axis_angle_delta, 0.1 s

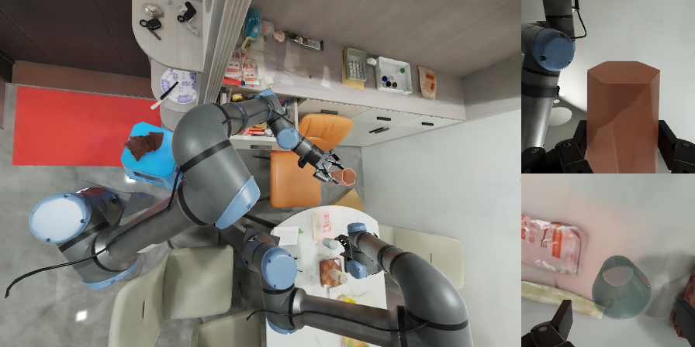R 113 -804 113, 0 0 -100, -77 -64 0, 87. L 391 -487 402, -33 -92 21, 94 -34 0, 61. Camera 143 60 1086, 19 -30 -94, 29 -89 34

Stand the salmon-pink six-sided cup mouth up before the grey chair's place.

right rotation: 0.94 -0.32 0.09 0.1; gripper: 8.7
left position: 0.0 -0.1 -0.2; rotation: 0.96 -0.07 0.26 0.2; gripper: 4.0
